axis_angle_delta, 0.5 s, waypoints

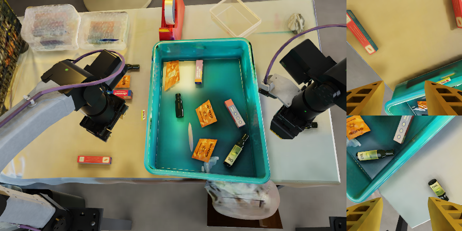R 248 -174 139, 1 24 -97, 78 -62 -14, 52. L 241 250 126, -1 0 -100, 88 -47 -1, 46. Camera -1 0 846, 34 12 -93, 4 -99 -12

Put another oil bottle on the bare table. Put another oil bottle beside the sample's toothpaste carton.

right position: -2.4 4.7 -0.4; rotation: -0.32 0.13 -0.94 40.8; gripper: 5.2
left position: 4.5 -8.3 1.1; rotation: -0.06 0.17 -0.98 31.0; gripper: 4.8
